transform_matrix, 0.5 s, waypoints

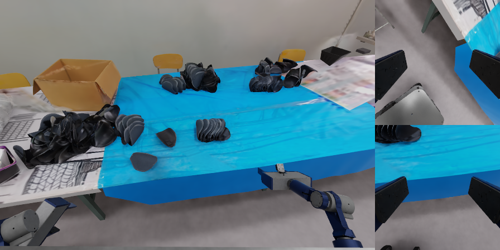R 578 -372 131, 75 3 -67, 3 -100 -2, 86. L 370 487 135, 47 12 -87, 80 -48 37, 86. Base. Head 0 43. Camera 115 2 861, 73 1 -69, 1 -100 -1
right matrix: 0.666 0.030 0.746 0.578 0.007 -0.999 0.033 -0.372 0.746 -0.017 -0.665 0.131; gripper: 0.086
left matrix: 0.375 0.798 0.471 0.370 0.871 -0.478 0.116 0.487 0.318 0.366 -0.875 0.135; gripper: 0.086
base: 0.000 0.000 0.000
head: 0.000 0.749

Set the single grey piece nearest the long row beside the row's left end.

right matrix: 0.665 0.030 0.746 0.578 0.007 -0.999 0.033 -0.372 0.747 -0.017 -0.665 0.131
left matrix: 0.376 0.798 0.471 0.370 0.871 -0.478 0.116 0.487 0.317 0.366 -0.875 0.135
base: 0.024 -0.006 -0.030
